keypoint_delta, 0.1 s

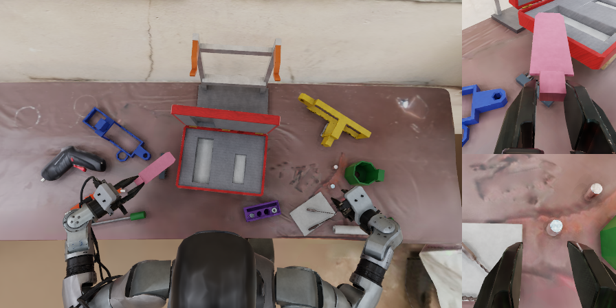R 342 803 15, -33 78 53, 83 -3 56, 34. L -243 749 52, 72 35 59, 63 1 -78, 20. Camera 860, 2 98 17, 100 -2 0

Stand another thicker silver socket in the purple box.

R508499499499499506510499506 L500500500488500515513500484
